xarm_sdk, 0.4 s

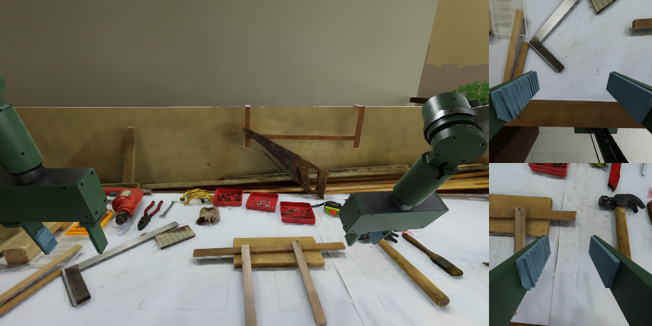R 552 -257 109, 50 5 -86, 9 -100 0, 49. L 469 300 160, 25 0 -97, 0 -100 0, 86. Base. Camera 125 0 428, 95 0 -32, 0 -100 0
right.set_servo_cartesian([551.8, -257.1, 109.4, -179.9, -30.2, 5.2])
right.set_gripper_position(481)
left.set_servo_cartesian([469.4, 300.1, 159.7, 179.8, -14.7, 0.1])
left.set_gripper_position(849)
base.move(0.0, 0.0, 0.0)

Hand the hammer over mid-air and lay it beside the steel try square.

right.set_servo_cartesian([571.3, -361.0, 112.8, -180.0, -34.4, 5.8])
right.set_gripper_position(499)
left.set_servo_cartesian([469.6, 300.0, 159.7, 179.8, -14.8, 0.0])
base.move(0.0, 0.0, -0.1)
